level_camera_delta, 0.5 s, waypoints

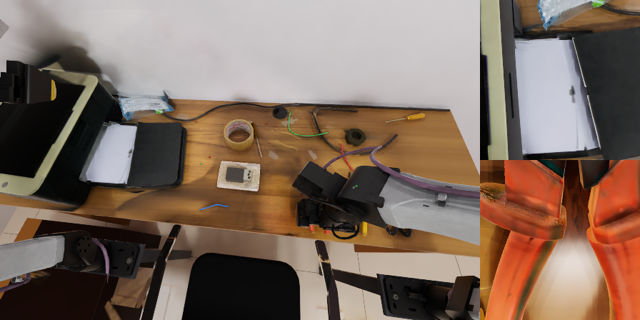R 176 545 76, 0 100 -3, 99 0 -10, 71. L -412 240 270, 4 87 48, 99 3 -13, 94. Camera 559, -6 90 43, 100 6 0

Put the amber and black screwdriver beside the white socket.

R500439504503500500501 L500500500500500500501
